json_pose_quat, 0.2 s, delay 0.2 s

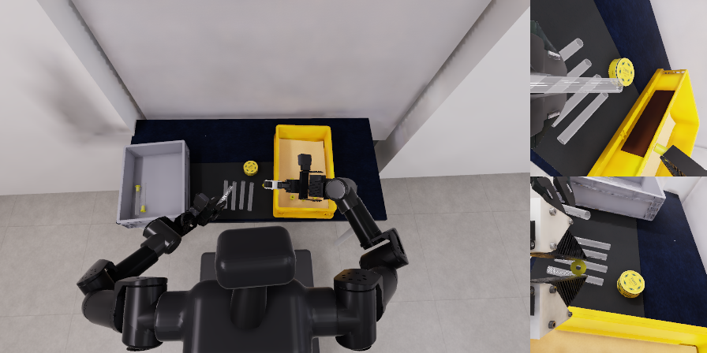R 504 -57 176, 35 56 -75, 19 -82 -53, 23. L 447 151 117, 65 -52 -56, -64 -77 -2, 19. Camera 21 -29 1385, 39 -1 -92, -1 -100 1
{"right": {"position": [0.504, -0.057, 0.176], "rotation": [0.294, -0.934, -0.037, -0.200], "gripper": 0.023}, "left": {"position": [0.447, 0.151, 0.117], "rotation": [0.150, 0.829, -0.304, 0.445], "gripper": 0.019}}

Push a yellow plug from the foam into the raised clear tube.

{"right": {"position": [0.485, 0.013, 0.196], "rotation": [0.409, -0.891, 0.035, -0.194], "gripper": 0.008}, "left": {"position": [0.431, 0.147, 0.119], "rotation": [0.195, 0.743, -0.407, 0.494], "gripper": 0.006}}
